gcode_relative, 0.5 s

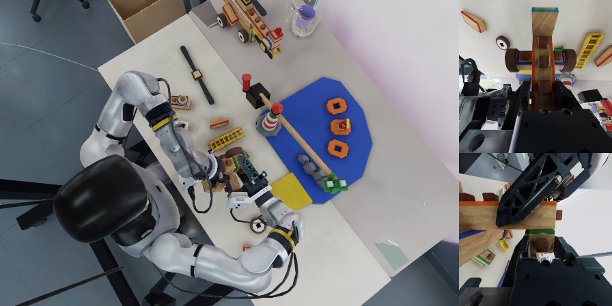R 261 -66 210, 8 99 -12, 39 8 92, 31. L 213 -61 181, 31 -32 -90, 31 93 -22, 31. Camera 177 -135 900, 11 15 -98, 78 -63 0

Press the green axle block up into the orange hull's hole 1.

T1 G91 G1 X-6.1 Y2.4 Z2.2 A0.4 B0.8 C0.6 S44.7
T2 G91 G1 X0.1 Y-0.6 Z0.2 A-0.2 B0.0 C0.0 S0.0
